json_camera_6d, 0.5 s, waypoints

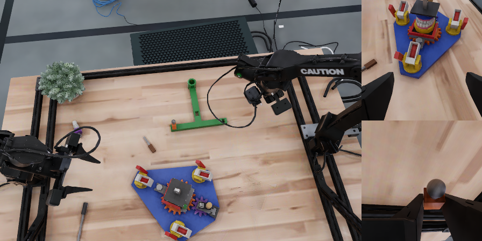R 295 -102 929, 24 6 97, -46 -87 17, 18. L -236 146 727, 81 34 49, -13 90 -41, 69. Camera 884, -2 -41 -91
{"right": {"position": [0.295, -0.102, 0.929], "rotation": [-0.856, 0.485, 0.179, -0.459, -0.873, 0.168], "gripper": 0.018}, "left": {"position": [-0.236, 0.146, 0.727], "rotation": [0.578, -0.268, -0.771, -0.133, 0.901, -0.413], "gripper": 0.069}}

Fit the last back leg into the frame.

{"right": {"position": [0.218, -0.064, 0.919], "rotation": [-0.946, 0.115, -0.304, -0.185, -0.959, 0.215], "gripper": 0.003}, "left": {"position": [-0.236, 0.146, 0.728], "rotation": [0.579, -0.268, -0.770, -0.132, 0.901, -0.413], "gripper": 0.068}}
